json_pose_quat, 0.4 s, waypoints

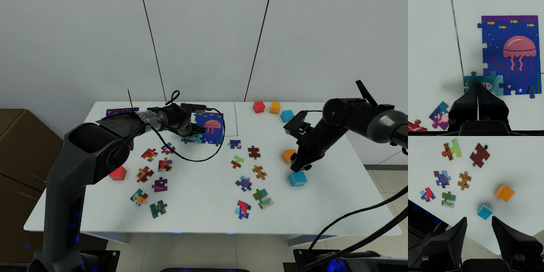R 267 -296 127, -2 0 -100, 67 -74 -1, 52. L 462 73 21, 35 -6 -94, -14 -99 1, 0. Camera 9 0 617, 60 1 -80, 0 -100 -1
{"right": {"position": [0.267, -0.296, 0.127], "rotation": [0.002, -0.933, -0.359, 0.009], "gripper": 0.052}, "left": {"position": [0.462, 0.073, 0.021], "rotation": [0.019, 0.981, -0.069, 0.178], "gripper": 0.000}}

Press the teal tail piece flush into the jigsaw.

{"right": {"position": [0.266, -0.296, 0.128], "rotation": [-0.004, -0.934, -0.358, 0.004], "gripper": 0.051}, "left": {"position": [0.459, 0.075, 0.003], "rotation": [0.013, 0.982, -0.067, 0.175]}}
